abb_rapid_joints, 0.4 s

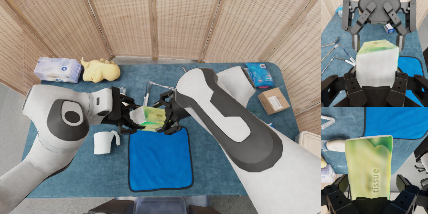R joints -3 -4 21 -135 58 122 16, 431 36 268, -13 70 -70, -98 -18 0, 85. L joints -21 -19 16 -151 -56 132 67, 426 92 276, 13 -70 -70, -98 -20 1, 57. Camera 241 -3 866, 36 4 -93, 7 -100 -2
T_ROB_R: MoveAbsJ [-3.3,-3.7,20.7,-135.5,57.7,121.8,15.8], vmax, fine, tool0;
T_ROB_R: g_MoveTo 84.7;
T_ROB_L: MoveAbsJ [-21.1,-19.2,15.8,-150.9,-55.7,131.5,66.8], vmax, fine, tool0;
T_ROB_L: g_MoveTo 57.4;

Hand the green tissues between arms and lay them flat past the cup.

T_ROB_R: MoveAbsJ [-5.4,-6.6,18.2,-134.7,54.6,116.6,16.5], vmax, fine, tool0;
T_ROB_R: g_MoveTo 85.0;
T_ROB_L: MoveAbsJ [-21.0,-19.4,15.8,-150.9,-55.7,130.8,66.7], vmax, fine, tool0;
T_ROB_L: g_MoveTo 16.9;
